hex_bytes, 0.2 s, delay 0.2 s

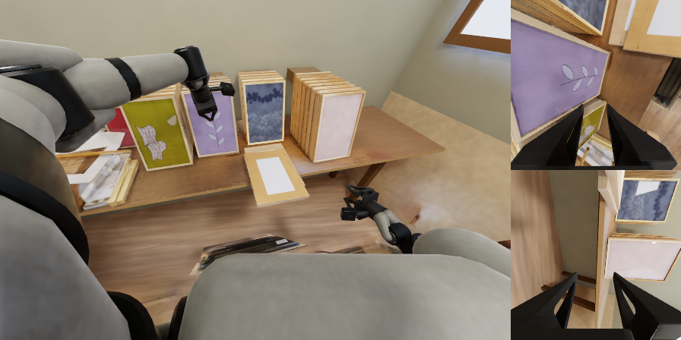R 370 524 385, -31 33 89, -10 -94 32, 58. L -175 300 589, 0 92 40, 38 37 -85, 37. Base. Camera 553, 0 71 70, 100 0 0

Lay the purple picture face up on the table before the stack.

80080080080080080056582B6B97D78F68268BF96F800800800
